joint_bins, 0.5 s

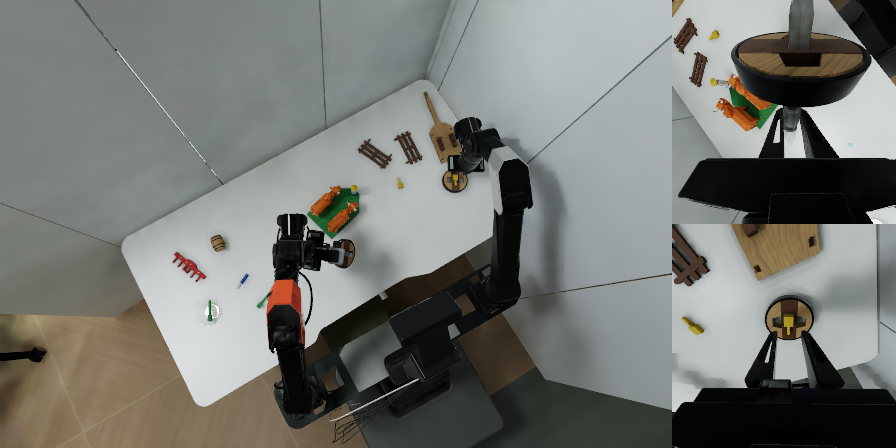R joints -16 127 -90 48 1 13, 368 -425 66, 0 0 -100, -47 -88 0, 29. L joints -27 121 -97 51 -30 99, 328 72 159, -10 -54 -83, -79 55 -27, 20. Camera 119 148 1462, 20 -10 -98, -46 -89 0

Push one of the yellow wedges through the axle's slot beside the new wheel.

129 131 137 116 128 129 77 128 128 128 128 128 128 0
